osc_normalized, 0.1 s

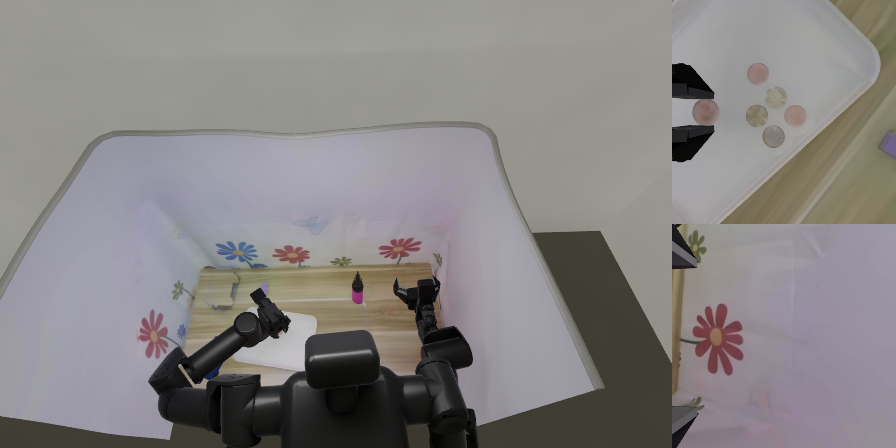R 402 -270 305, 95 -2 -30, -1 -100 4, 107. L 324 214 57, 0 -1 -100, 56 -83 0, 25. Camera -113 5 1388, 57 -2 -82, -6 -100 -2

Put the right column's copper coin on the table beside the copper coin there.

[0.000, 0.000, 0.000, 0.000, 0.000, 0.000, -1.00, 0.019, -0.171, 0.014, -0.074, -0.005, 0.093, 0.73]
